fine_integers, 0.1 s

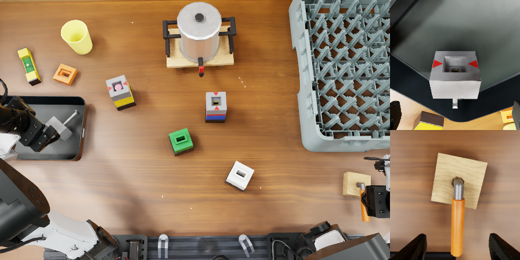R 110 -401 100, 19 1 -98, -1 -100 -1, 54. L 305 417 96, 21 -17 -96, 65 76 1, 91. Camera 33 24 898, 30 0 -95, -1 -100 -1
11008,-40128,10008,-31205,142,-3051,5407,30506,41749,9626,10038,26994,-1254,9146

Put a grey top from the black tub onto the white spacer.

11019,-40134,10023,-31210,140,-3059,5408,30545,41682,9414,10062,27051,-1348,9210
